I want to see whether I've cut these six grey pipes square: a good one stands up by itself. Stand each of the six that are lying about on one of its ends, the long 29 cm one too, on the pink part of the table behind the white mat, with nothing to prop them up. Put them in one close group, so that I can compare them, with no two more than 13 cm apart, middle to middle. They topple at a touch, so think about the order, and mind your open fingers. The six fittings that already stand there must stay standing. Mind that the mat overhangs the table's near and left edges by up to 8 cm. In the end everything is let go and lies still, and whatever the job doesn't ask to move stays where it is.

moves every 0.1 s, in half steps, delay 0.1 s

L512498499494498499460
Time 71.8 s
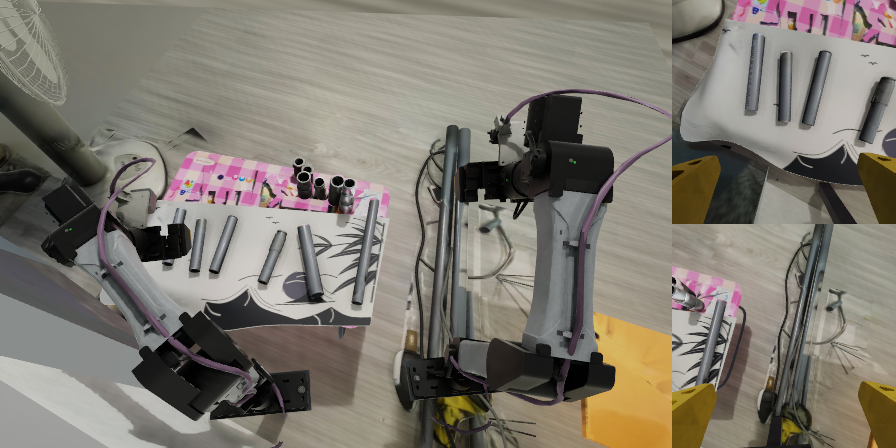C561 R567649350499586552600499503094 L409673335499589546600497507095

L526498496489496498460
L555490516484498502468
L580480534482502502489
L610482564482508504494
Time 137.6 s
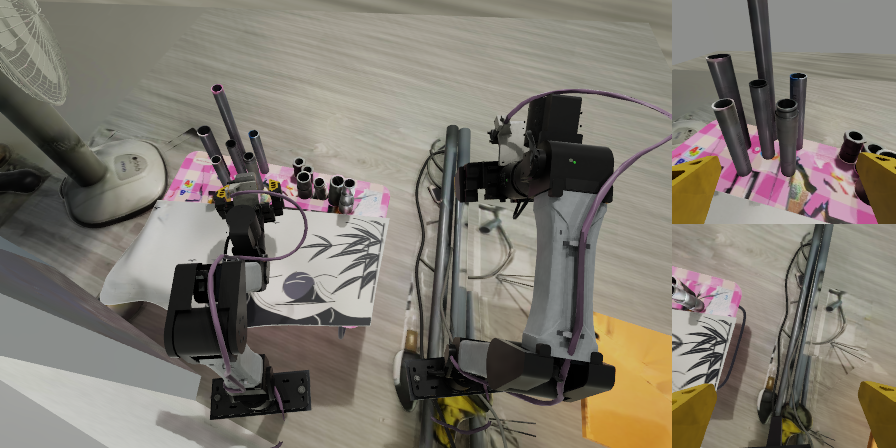C561 R567649350499586552600499503094 L446689382485514598599502515094

done
